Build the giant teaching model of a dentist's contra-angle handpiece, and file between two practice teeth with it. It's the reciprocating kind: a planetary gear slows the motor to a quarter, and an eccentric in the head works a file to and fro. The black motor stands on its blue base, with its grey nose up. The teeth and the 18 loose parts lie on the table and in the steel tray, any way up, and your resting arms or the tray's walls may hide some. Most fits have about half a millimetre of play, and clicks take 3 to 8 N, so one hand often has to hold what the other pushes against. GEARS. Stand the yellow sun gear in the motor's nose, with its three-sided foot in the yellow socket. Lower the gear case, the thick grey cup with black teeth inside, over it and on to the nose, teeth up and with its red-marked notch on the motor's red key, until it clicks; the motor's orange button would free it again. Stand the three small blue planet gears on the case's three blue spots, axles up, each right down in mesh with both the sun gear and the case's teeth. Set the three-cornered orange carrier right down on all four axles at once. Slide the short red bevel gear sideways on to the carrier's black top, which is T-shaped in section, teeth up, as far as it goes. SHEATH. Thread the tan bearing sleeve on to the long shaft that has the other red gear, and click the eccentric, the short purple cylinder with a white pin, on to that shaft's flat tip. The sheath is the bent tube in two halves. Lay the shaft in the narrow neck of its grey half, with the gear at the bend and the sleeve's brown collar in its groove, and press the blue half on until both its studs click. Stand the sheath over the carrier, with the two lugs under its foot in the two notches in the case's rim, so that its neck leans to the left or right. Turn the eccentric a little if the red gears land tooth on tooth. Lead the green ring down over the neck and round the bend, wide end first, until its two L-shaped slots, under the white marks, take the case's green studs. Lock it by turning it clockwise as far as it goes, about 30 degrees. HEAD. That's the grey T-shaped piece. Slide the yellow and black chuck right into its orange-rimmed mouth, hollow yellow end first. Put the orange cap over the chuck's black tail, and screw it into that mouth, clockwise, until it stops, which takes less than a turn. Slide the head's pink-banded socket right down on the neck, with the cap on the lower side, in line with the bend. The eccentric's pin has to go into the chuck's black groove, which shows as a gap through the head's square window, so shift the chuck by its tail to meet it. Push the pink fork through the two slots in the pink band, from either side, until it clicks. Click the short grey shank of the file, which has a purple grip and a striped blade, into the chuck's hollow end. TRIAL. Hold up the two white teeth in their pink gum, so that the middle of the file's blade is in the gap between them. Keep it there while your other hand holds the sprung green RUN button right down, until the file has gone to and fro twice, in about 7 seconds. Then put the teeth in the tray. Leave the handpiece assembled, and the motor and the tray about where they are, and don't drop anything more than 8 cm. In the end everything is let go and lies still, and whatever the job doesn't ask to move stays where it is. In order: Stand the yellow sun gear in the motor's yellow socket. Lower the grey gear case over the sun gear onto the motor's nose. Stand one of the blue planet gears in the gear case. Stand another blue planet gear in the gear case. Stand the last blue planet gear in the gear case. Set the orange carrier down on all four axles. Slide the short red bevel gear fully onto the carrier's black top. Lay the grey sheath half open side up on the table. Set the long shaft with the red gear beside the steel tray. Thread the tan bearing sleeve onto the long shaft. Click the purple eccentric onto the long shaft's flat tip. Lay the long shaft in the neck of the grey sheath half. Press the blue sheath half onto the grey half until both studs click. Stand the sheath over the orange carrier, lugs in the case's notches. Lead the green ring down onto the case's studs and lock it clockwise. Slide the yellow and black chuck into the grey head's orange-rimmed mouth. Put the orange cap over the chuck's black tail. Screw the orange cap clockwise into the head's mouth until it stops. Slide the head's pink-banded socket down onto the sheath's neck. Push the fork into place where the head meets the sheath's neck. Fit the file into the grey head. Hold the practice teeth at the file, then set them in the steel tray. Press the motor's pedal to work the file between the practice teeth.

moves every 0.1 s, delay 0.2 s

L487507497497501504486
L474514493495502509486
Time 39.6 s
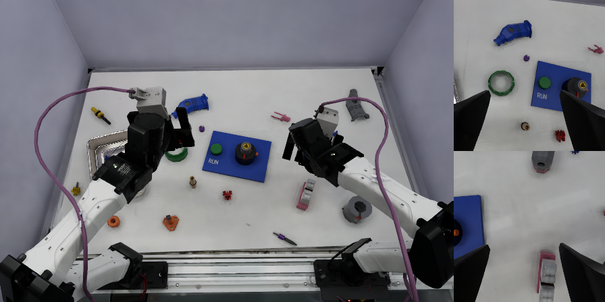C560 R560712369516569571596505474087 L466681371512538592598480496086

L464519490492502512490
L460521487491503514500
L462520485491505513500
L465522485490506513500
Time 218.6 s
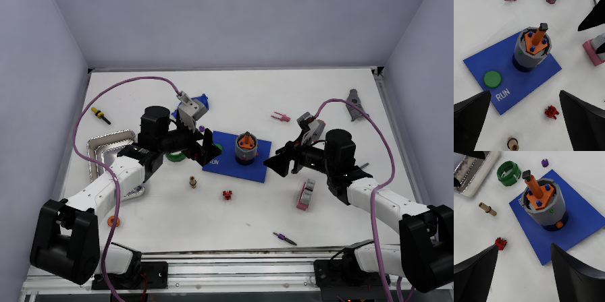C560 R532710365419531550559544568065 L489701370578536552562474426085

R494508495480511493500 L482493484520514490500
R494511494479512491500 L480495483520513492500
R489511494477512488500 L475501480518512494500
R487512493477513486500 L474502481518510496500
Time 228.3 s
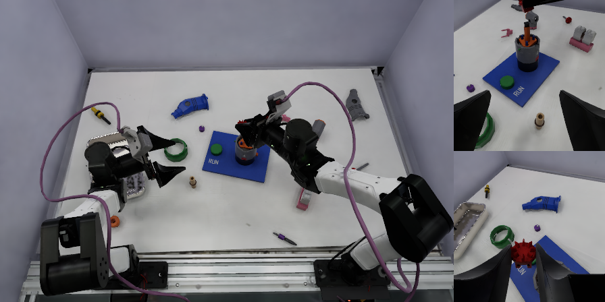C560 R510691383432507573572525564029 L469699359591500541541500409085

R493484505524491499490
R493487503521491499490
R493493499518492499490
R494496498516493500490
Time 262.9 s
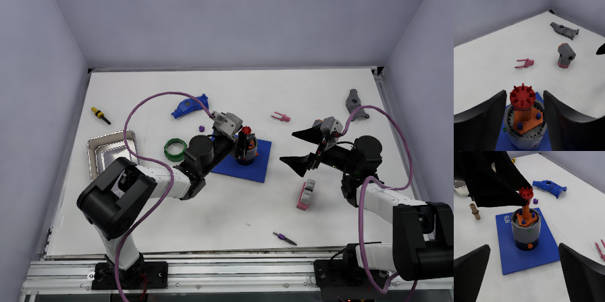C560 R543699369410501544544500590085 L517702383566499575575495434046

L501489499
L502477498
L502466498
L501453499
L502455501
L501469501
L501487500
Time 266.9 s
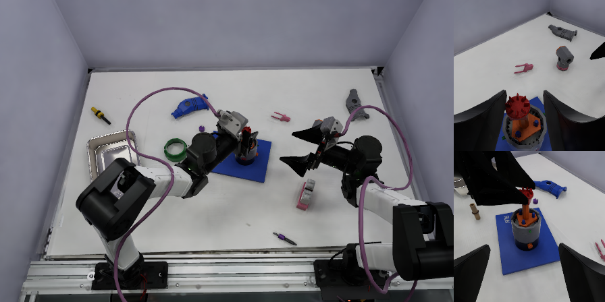C560 R543699369410501544544500590086 L519699383568498574574500432046

L500514492
L500514493
L498514494
L497514495
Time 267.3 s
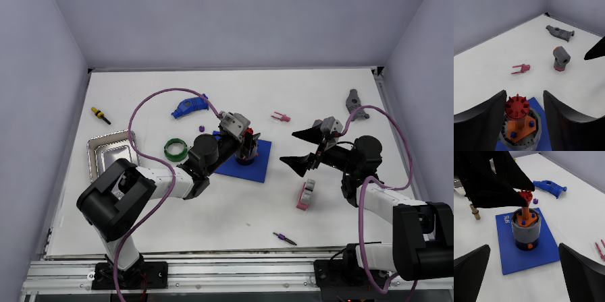C560 R543699369410501544544500590086 L521698381568498573573500432046

L496514496
L496514496
L496514496
L497513496
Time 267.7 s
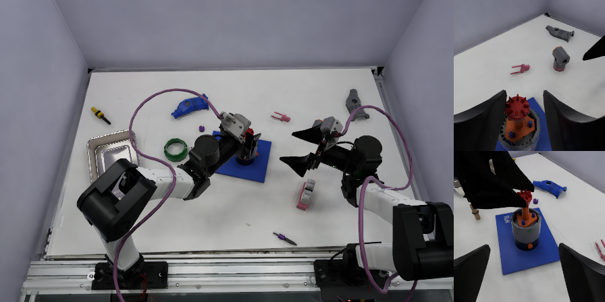C560 R543699369410501544544500590086 L521699381568498573573500432046

L499512497497501502500
L500512498497501502500
L500512498497501502500
L500511499497501502500
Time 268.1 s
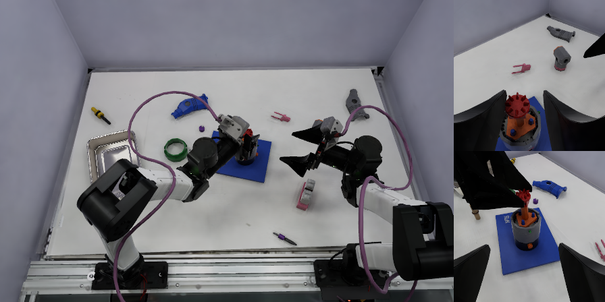C560 R543699369410501544544500590086 L520699380567496574574501433046

L500511498497501502500
L500511498496501503500
L500511498496501503500
L500511499496501503500
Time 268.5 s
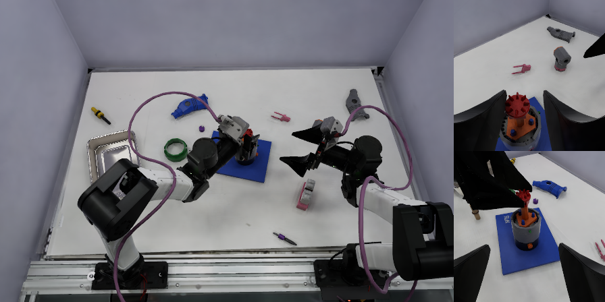C560 R543699369410501544544500590086 L520699380567496574574501433046

L500510499497501503500
L500510499497501502500
L500508499497501502500
L500508499497501502500
L500508499497501502500
L500508499497501502500
L500507498497501502500
L501507498
L501507498
L501507498
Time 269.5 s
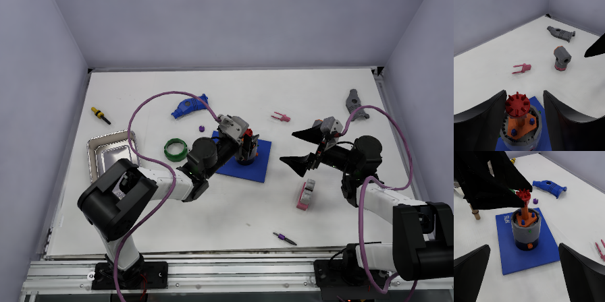C560 R543699369410501544544500590086 L520699381568496574574501432046

L501507498
L501507498
L501507498
L501507498
L499502500498500501500
L498497502
L497490502
L497483502
L494455502504498496500
L492420503512497489500
L494410507516497486500
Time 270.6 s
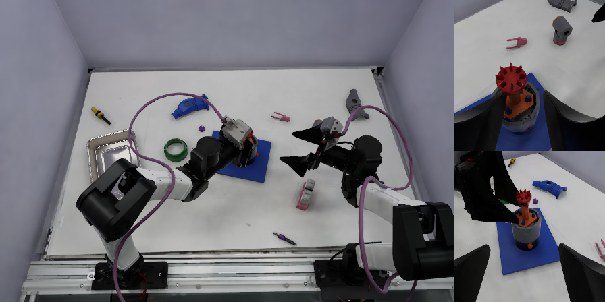C560 R543699369410501544544500590086 L519711378569516571572500430046

L497414511518496484500
L501425514518496485500
L502432516517496485500
L502429517518496484500
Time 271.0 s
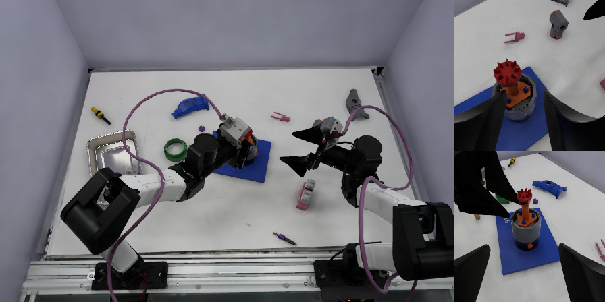C560 R543699369410501544544500590086 L517707375569520569571499429046

L503427518519496483500
L503429516519496483500
L501437513517496485500
L501451509514497487500
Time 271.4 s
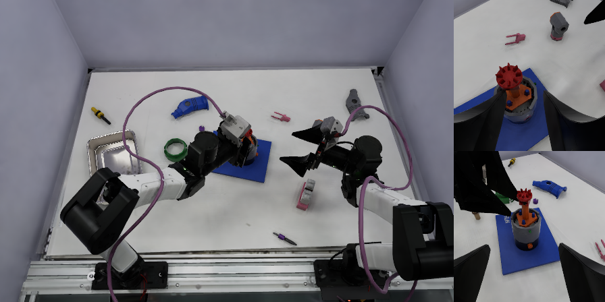C560 R543699369410501544544500590086 L517704376569518570571499430046

L500465507511498490500
L501477505508498493500
L501483503506499495500
L501488502505499496500
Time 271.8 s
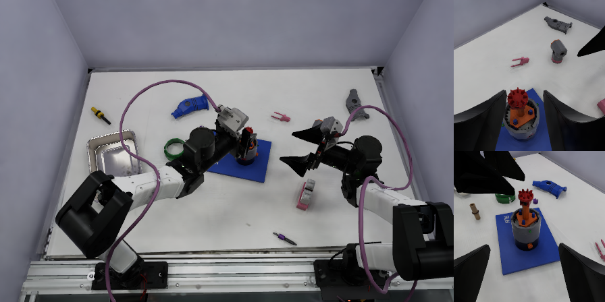C560 R543699369410501544544500590086 L518693378569506572572500431046

L501492501503500497500
L501496500
hold
L501503499
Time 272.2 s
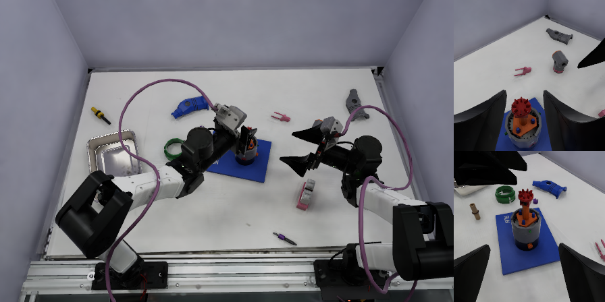C560 R543699369410501544544500590086 L518689379568499573573500432046

L501505499
L501505499
L501505499
L500505499
L500505500
L500505500
L500505500
R511504510498506499500 L500504499
R522507520496511498500 L500505500
R527509525495514498500 L500505500
R532511532494516497500 L500504500
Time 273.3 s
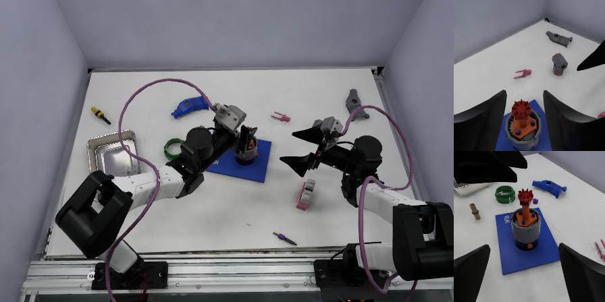C560 R544700369411502545545500589086 L518688379568498573573500432046

R533512533493517496500 L500504500
R534512534493517495500 L500504500
R535512534493517495500 L500503500
R535514534492516495500 L500502500
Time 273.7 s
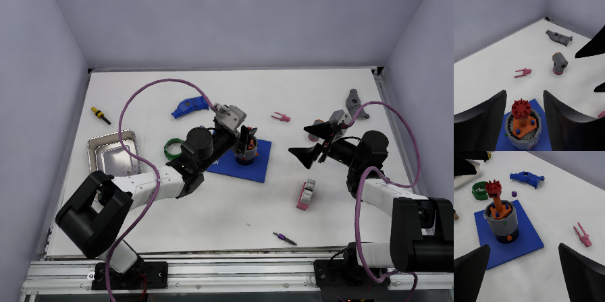C560 R553702378419506558558504581086 L518689379568499573573500432046

R536515534492516495500
R538515534492516494500
R538514533492515494500
R538514533491515494500
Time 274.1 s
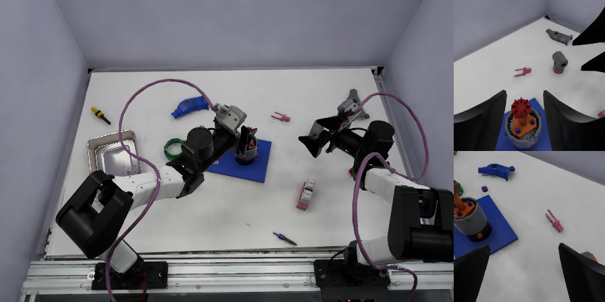C560 R563705388429514570571507570086 L518689379568500573573500432046

R538515533491514494500
R537516532490513493500
R538516531490513493500
R538516531490512493500
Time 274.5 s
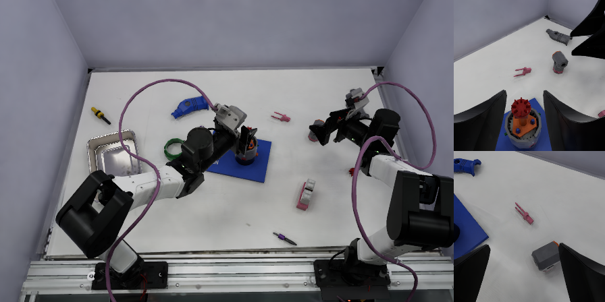C560 R574709399441522578581508559086 L518689379568500573573500432046

R538516530490512493500
R538516529489511493500
R538516529489511493500
R538516528489510492500
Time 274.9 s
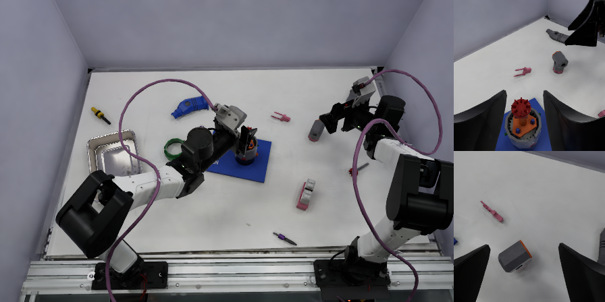C560 R585712409452532582587508548086 L518689379568500573573500432046

R538516528489510492500
R538517527488509492500
R538517526487509492500
R535516523488508493500
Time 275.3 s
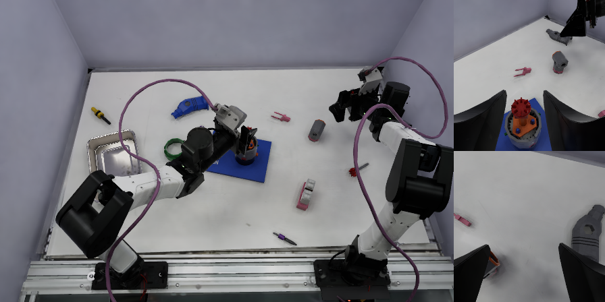C560 R595716420463542583592506538086 L518689379568500573573500432046

R534516521487507493500
R530516517488506494500
R526514514489505495500
R522514509490504495500
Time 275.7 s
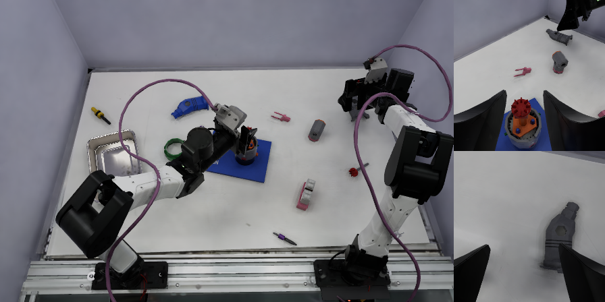C560 R606719430473552581595503530086 L518689379568500573573500432046

R518512507491503496500
R516509507493503496500
R514507506494502497500
R510506502496501497500
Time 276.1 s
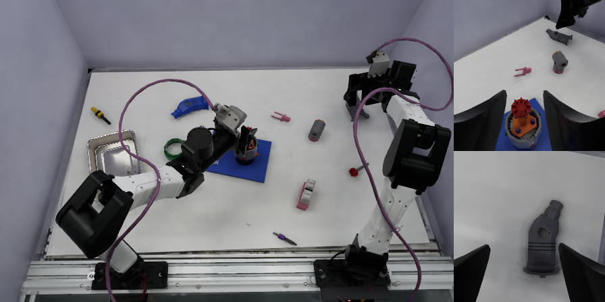C560 R612722434478559578597502526086 L518689379568500573573500432046

R509504502496501498500
R509504502497501498500
R510503505497501498500
R511504505497501497500
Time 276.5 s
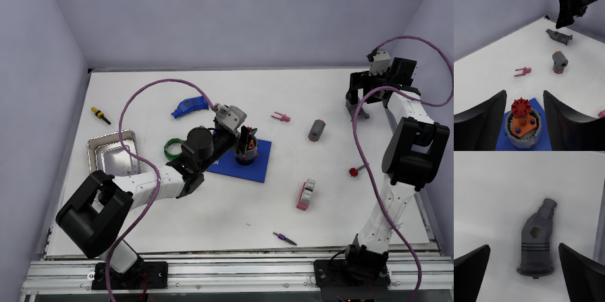C560 R614723436480562576597501524086 L518689379568500573573500432046

R511504504497501497500
R508504502497501498500
R506503500
R504502500
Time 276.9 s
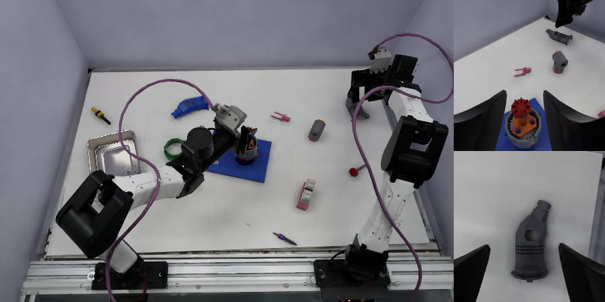C560 R616723438482564575597500523086 L518689379568500573573500432046

R504501500
R504500500
R503500500
R502500500
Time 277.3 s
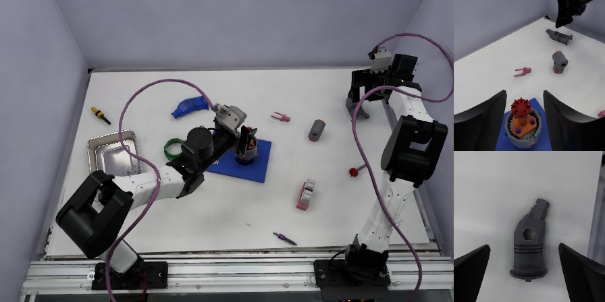C560 R617724438483565574597500522086 L518689379568500573573500432046

hold
hold
hold
hold
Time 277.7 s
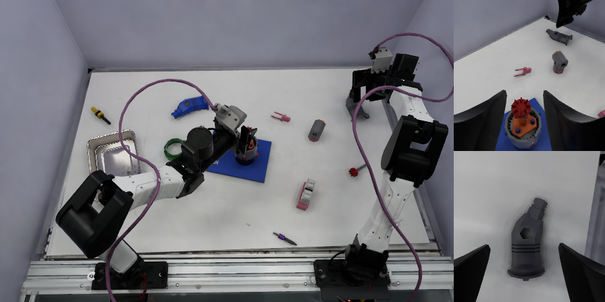C560 R617724438483565574597499522086 L518689379568500573573500432046

hold
R500511500500500500487
R500522501500500501487
R501532501500500501490
R500537500
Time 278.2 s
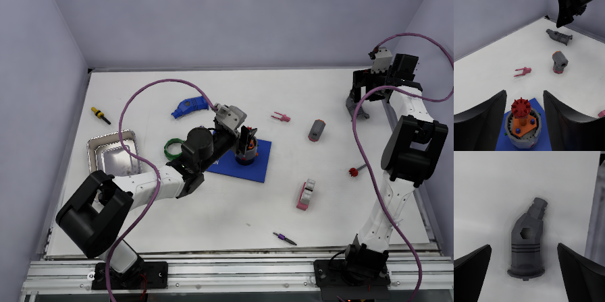C560 R618724438483565574597499522078 L518689379568500573573500432046

R500531499
R500523500
R500515501503500501500
R500514501503500501500
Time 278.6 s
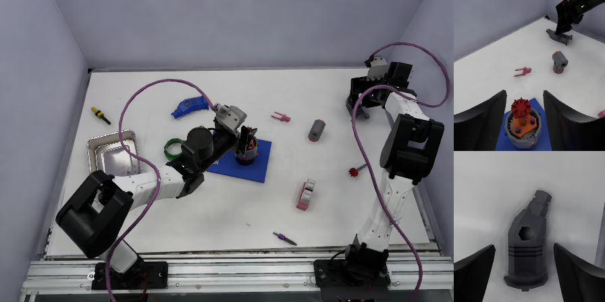C560 R618734438483567572597501522073 L518689379568500573573500432046

R500513500
R499513499
R499513499
R498514498
